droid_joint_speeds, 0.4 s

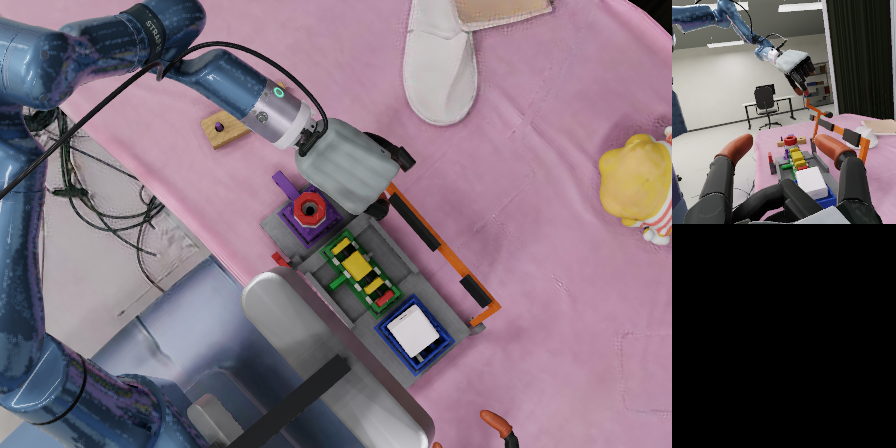R joints 15 -89 -10 -93 -89 85 71, 284 -171 208, 18 97 15, 97 -16 -17, 61, tips 29 91 128, 23 143 141, 4 69 73, -14 77 68, -33 79 67. L joints -72 -54 13 -81 122 62 -6, 402 144 242, 32 0 -95, 3 -100 1, 54, tips -17 86 128, -3 132 151, 7 71 81, 25 77 72, 45 80 77. Camera 223 -9 1374, 10 11 -99, 74 -67 0

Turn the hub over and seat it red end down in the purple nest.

[0.00, 0.00, 0.00, 0.00, 0.00, 0.00, 0.00, 0.36, 0.000, 0.000, 0.000, 0.000, 0.000, 0.000, 0.000, 0.000, 0.000, 0.000, 0.000, 0.000, 0.000, 0.000, 0.000, 0.27, -0.02, 0.05, -0.23, 0.08, 0.05, 0.36, 0.38, 0.000, 0.000, 0.000, 0.000, 0.000, 0.000, 0.000, 0.000, 0.000, 0.000, 0.000, 0.000, 0.000, 0.000, 0.000]
